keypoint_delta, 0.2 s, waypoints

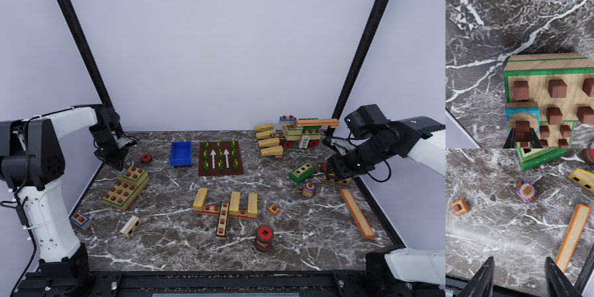R 331 460 420, -11 91 39, 96 0 27, 43. L -410 562 554, 0 100 2, 93 1 -37, 12. Camera 660, -1 65 76, 100 1 0

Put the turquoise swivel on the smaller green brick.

R500501499496500498505500502 L500496501489500507511500497
